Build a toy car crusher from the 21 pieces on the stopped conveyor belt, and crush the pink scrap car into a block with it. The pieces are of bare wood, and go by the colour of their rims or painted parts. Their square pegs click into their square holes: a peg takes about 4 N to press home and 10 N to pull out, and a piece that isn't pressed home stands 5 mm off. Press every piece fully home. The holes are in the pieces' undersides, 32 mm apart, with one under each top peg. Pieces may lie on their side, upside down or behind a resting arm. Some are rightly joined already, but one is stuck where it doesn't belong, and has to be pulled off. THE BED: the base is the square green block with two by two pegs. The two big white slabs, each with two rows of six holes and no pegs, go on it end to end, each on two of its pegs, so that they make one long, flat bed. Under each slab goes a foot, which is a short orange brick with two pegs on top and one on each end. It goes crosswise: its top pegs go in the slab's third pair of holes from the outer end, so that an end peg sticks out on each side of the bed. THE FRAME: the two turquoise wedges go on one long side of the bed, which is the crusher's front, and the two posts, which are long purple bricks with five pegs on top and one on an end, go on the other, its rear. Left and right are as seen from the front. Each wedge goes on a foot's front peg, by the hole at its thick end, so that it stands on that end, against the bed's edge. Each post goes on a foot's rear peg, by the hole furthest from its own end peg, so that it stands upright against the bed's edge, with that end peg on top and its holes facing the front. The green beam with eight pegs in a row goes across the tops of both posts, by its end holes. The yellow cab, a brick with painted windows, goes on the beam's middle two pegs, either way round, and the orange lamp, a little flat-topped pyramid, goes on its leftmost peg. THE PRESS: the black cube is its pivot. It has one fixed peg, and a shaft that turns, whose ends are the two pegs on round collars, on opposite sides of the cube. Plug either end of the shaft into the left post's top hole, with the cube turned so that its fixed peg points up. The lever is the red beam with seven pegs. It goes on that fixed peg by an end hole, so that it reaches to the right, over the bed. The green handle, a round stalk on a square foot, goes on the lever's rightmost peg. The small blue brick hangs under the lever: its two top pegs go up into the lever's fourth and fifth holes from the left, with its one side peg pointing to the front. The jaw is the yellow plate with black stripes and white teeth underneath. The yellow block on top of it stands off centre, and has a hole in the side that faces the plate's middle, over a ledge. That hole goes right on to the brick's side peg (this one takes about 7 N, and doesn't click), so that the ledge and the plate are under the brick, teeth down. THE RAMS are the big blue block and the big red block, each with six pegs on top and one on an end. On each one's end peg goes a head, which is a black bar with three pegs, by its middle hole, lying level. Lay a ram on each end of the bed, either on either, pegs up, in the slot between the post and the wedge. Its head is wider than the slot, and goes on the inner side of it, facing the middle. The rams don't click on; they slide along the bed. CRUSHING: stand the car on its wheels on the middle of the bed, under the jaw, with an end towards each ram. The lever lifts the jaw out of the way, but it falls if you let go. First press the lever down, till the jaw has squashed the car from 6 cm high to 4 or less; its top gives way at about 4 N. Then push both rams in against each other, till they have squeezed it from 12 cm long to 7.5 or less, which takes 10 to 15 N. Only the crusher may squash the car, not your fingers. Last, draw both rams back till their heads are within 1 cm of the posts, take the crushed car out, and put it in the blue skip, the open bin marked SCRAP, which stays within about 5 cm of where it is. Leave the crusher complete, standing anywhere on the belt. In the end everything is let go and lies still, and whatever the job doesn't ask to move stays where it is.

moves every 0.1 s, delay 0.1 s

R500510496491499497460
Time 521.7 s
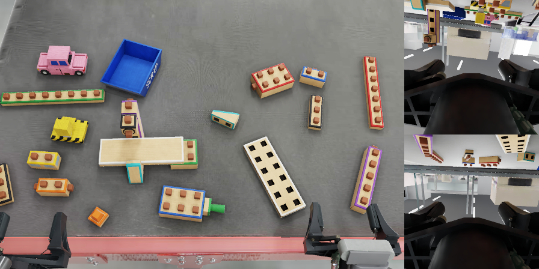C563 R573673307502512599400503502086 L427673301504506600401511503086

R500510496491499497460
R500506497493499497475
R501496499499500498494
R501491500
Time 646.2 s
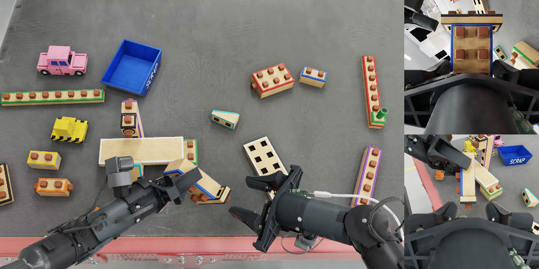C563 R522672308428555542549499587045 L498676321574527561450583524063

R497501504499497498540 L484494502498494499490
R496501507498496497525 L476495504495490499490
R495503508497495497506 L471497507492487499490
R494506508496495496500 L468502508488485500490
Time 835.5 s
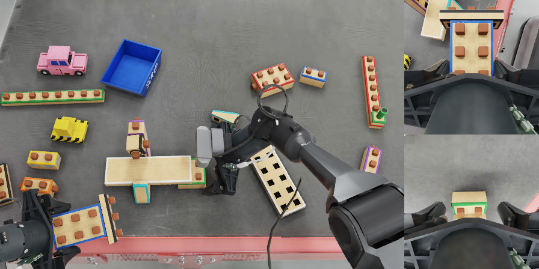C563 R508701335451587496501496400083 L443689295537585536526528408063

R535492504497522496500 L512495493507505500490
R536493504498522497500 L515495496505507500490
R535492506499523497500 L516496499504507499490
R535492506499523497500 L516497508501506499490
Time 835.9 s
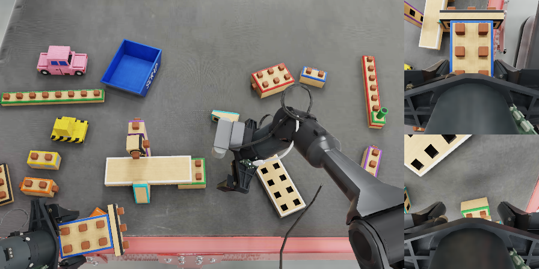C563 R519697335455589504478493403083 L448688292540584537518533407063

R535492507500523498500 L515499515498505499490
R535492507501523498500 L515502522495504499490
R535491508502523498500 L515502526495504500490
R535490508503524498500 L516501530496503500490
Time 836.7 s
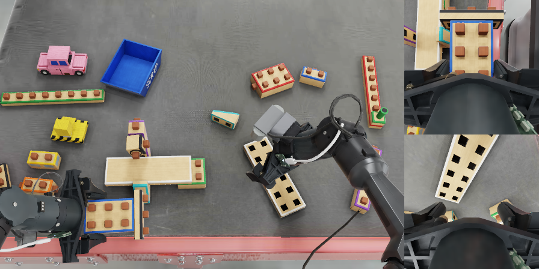C563 R542688337465590525432494427083 L457691305545588518505518402063

R533488509505522499500 L514495533501500500490
R525493509505516499500 L509494524
R522494510505514499500 L508493520
R521494510505513499500 L507493518503500500490
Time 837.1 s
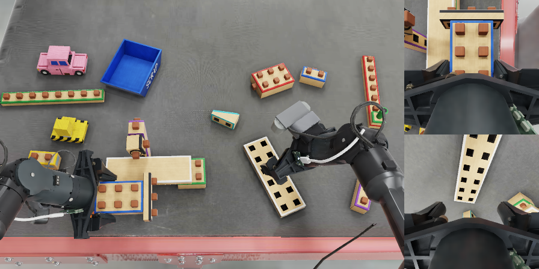C563 R549685337470590533419495441083 L460692313545588515504515401063

R522493510506513499500 L507493518503500500490
R519495511505511498500 L505492516504500500490
R516496511505509498500 L504492514504500500490
R514497511505508498500 L504492513504500500490
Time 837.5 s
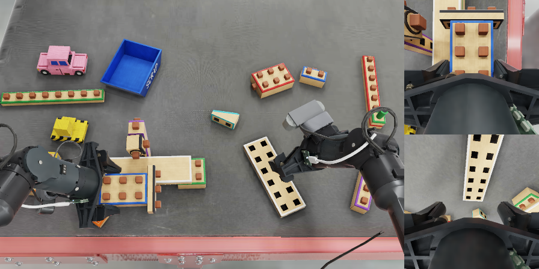C563 R554682337473589537414495450083 L462693317545588514503514401063

R513497511505507498500 L504492512504500500490
R513498512505507498500 L504491512504500500490
R514498512505506498500 L504491512504500499490
R513498512505506498500 L503491512504500499490
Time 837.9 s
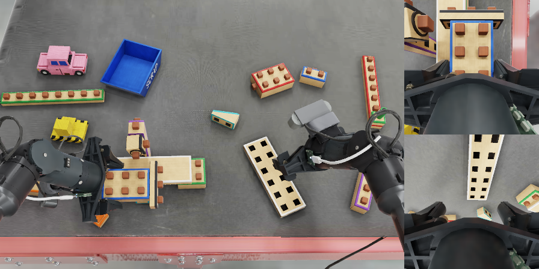C563 R556681337475588540411495455083 L463694320545588513503514401063

R511499512505505498500 L502490509504500500490
R509500512504504498500 L502489506505500500490
R508500512504502497500 L501488504505500500490
R508501512504502497500 L501489503505500500490
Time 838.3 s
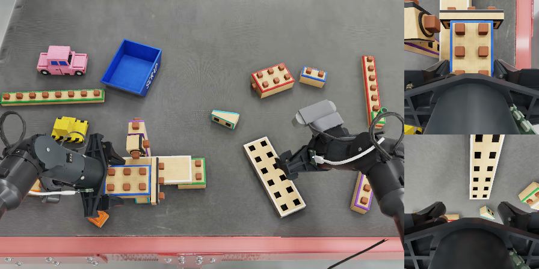C563 R557680337476588541409495458083 L463694321545588513503513401063

R508501513504502497500 L501489504505499500490
R507500513504502497500 L501489504505499500490
R507500513504502497500 L500489503505500500490
R507500513504502498500 L500489503505500500490
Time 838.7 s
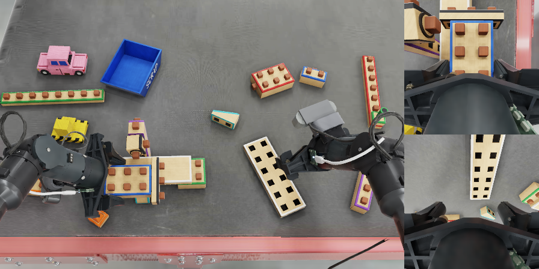C563 R557680337477588541409495458083 L463694321545588513503513401063

R507500513504501498500 L500489503505500500490
R507500513504501497500 L500489503505500500490
R506500513504501498500 L500489503505500500490
R505500513504501498500 L500489503505500500490
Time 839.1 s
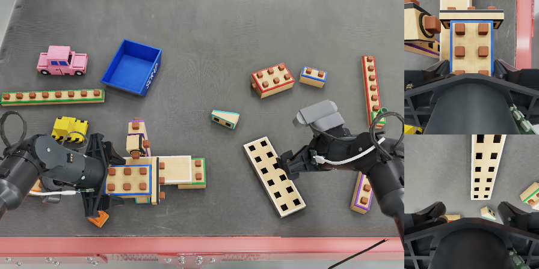C563 R557680337477588541409495459083 L463694321545588513503513401063

R506500513504501498500 L500489503504500500490
R506500513504501498500 L500491502503500500490
R505500512504501498500 L500494501
R505500512504502498500 L500496500
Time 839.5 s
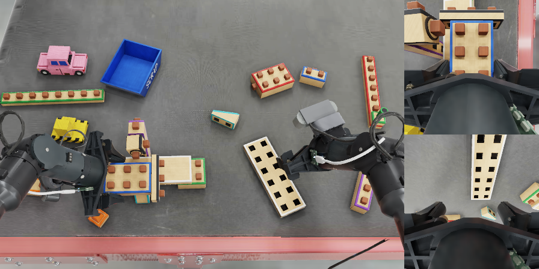C563 R558680337477588541409496458083 L463692322545588515503516401063

R505500513504502498500 L500496500
R505500513504502498500 L500496500
R505500513504501498500 L500496500
R506500513504501498500 L500496500
R506500513504501498500 L500497500
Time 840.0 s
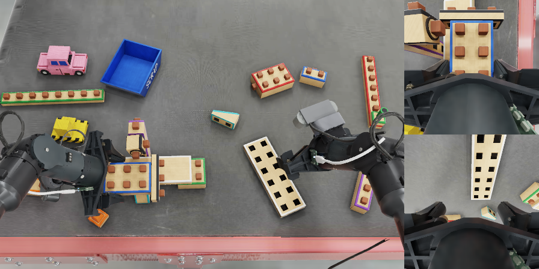C563 R558680337477588541409495459083 L463692322545588516503516401063

R505500512504501498500
R505500512504501498500
R505500513504501498500
R505500513504501498500
R505500513504501498500
R505500512504501498500
R505500512504501498500
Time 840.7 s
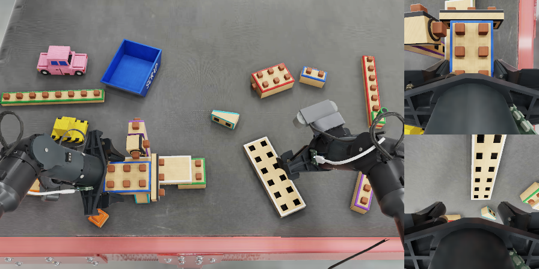C563 R558680337477588541409496459083 L463692322545588516503517401063

R505501511504501498500
R504501510503501498500
R504501510503501498500
R504502509502501498500
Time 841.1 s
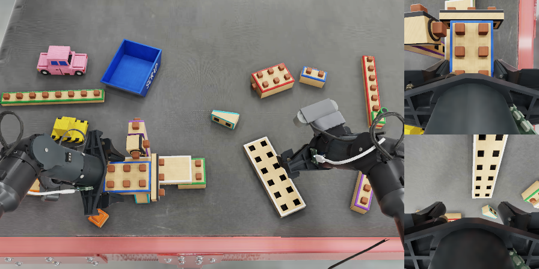C563 R558680338477588543409496459083 L463692322545588516503517401063

R504502509502501498500
R504502509503501498500
R504502509503501498500
R505502509502501498500
R505502508
R504502508
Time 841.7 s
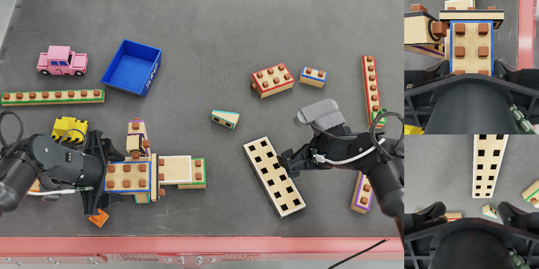C563 R558680338478587543409497459083 L463692322545588516503517401063

R504502508
R504502508
R504502508
R504502508
R504502508
R503502508
R503502508
R503502508
R503501507
R503501507
R503501507
R503501507
R503501508
R503501507
R502500505
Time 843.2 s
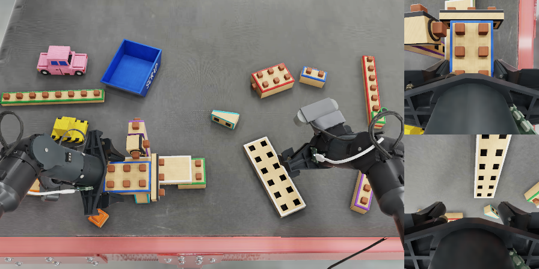C563 R559681339479587544409498459083 L463692322545588516503517401063

R501499504
R501499503
R501499503
R501499503
R501499503
R501499503
R501499503
R501499503
R501500503 L500501505
R501500502 L500501509
R500500502 L500502511
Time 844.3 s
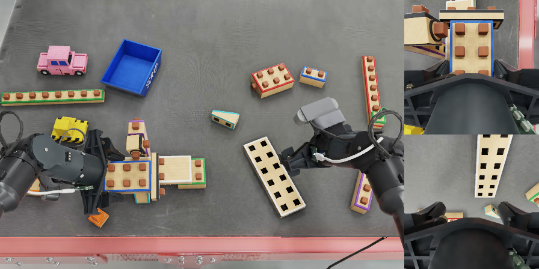C563 R559681339479587544409498459083 L463691323545588517503518402063

R500500502 L499505510
R501500502 L498506510
R501500502 L498506510
R501500502 L498505508
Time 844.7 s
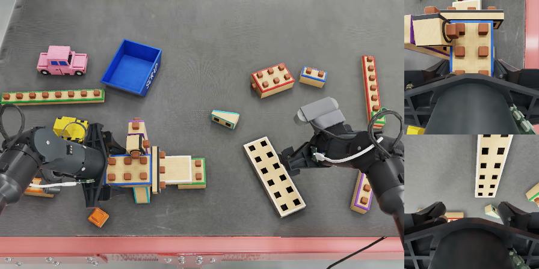C563 R559681339479587544409498460083 L463691327545588518504518402063

L498505507
L498504507
L498504505
L498504503
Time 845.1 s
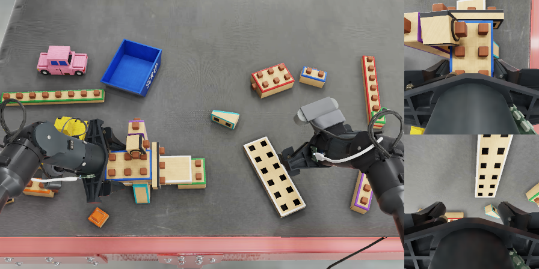C563 R559681339479587544409498460083 L463691329545588518504518402063

L499504501
L499504500
L499503500
L499502500
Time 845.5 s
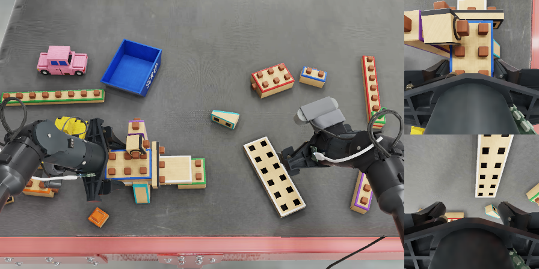C563 R559681340479587544409498460083 L463692329544588518504518402063

hold
hold
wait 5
L500501503499501499490
L500503506498502499490
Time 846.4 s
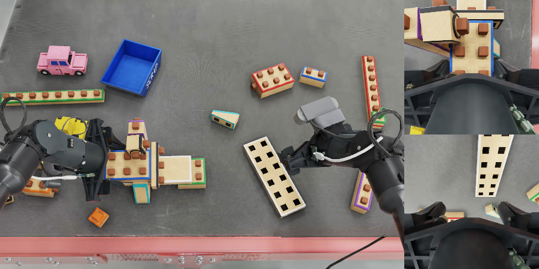C563 R559681340479587544409498460083 L463692330544588517503517402063

L500502508
L500501508501500499490
L500499507
L500499508502498499490
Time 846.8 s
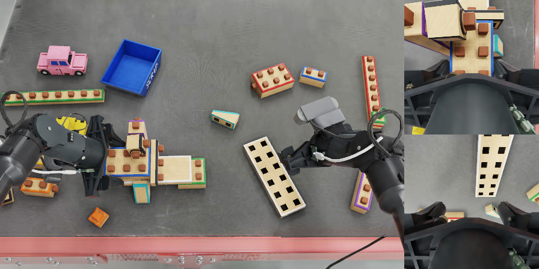C563 R559681340479587544409498460083 L462693332545588515502516401063

L500501506
L499504504501499500490
L499505504
L499507503500499501490
